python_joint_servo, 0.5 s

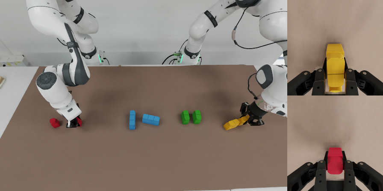R joints -11 21 16 -112 -8 133 -79, 612 -355 33, -1 0 -100, 100 -1 -1, 31. L joints -127 -35 130 -104 31 124 -110, 624 554 34, 0 -3 -100, 97 25 0, 31. Camera 989 -29 791, -59 4 -81, 3 100 2
right.servo_j([-0.193, 0.374, 0.279, -1.952, -0.133, 2.317, -1.385])
right.gripper.move(0.031)
left.servo_j([-2.216, -0.612, 2.271, -1.810, 0.535, 2.171, -1.925])
left.gripper.move(0.031)

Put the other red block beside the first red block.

right.servo_j([-0.193, 0.359, 0.283, -1.941, -0.128, 2.300, -1.387])
right.gripper.move(0.066)
left.servo_j([-2.231, -0.601, 2.270, -1.789, 0.538, 2.142, -1.935])
left.gripper.move(0.066)
